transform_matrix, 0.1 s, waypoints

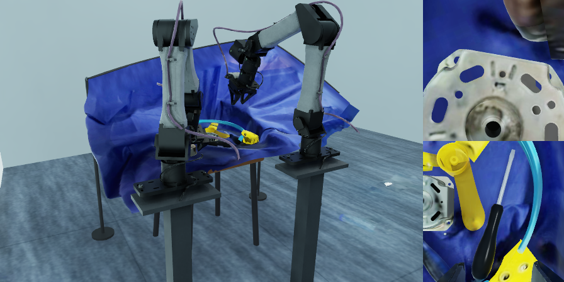R 354 -177 161, 46 2 -89, 6 -100 0, 39. L 304 68 21, 51 -8 -85, -19 -98 -2, 90. Camera -790 529 421, 85 -44 -30, -46 -89 0
right matrix: 0.887 0.059 0.458 0.354 0.054 -0.998 0.024 -0.177 0.458 0.003 -0.889 0.161; gripper: 0.039
left matrix: 0.836 -0.190 0.514 0.304 -0.171 -0.982 -0.084 0.068 0.521 -0.018 -0.854 0.021; gripper: 0.090

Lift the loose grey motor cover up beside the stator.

right matrix: 0.881 0.089 0.464 0.354 0.081 -0.996 0.038 -0.173 0.466 0.004 -0.885 0.157; gripper: 0.040
left matrix: 0.837 -0.192 0.512 0.307 -0.164 -0.981 -0.100 0.065 0.521 0.000 -0.853 0.021
